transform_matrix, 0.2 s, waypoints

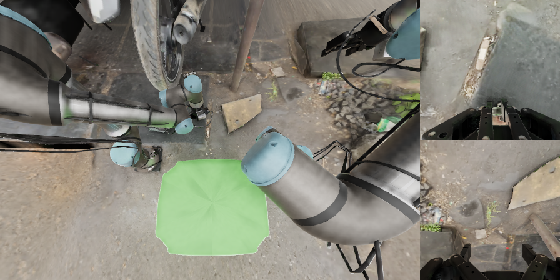R 373 -468 413, 48 0 -88, -3 100 -2, 88. L 284 94 35, 0 1 -100, -38 93 1, 20. Camera -110 6 744, 32 1 -95, 3 -100 -1
right matrix: -0.875 -0.028 0.483 0.373 -0.034 0.999 -0.003 -0.468 -0.482 -0.019 -0.876 0.413; gripper: 0.088
left matrix: -0.927 -0.376 -0.003 0.284 -0.376 0.927 0.009 0.094 -0.001 0.010 -1.000 0.035; gripper: 0.020

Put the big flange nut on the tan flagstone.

left matrix: -0.929 -0.371 0.000 0.284 -0.371 0.929 0.006 0.092 -0.002 0.006 -1.000 0.072; gripper: 0.000
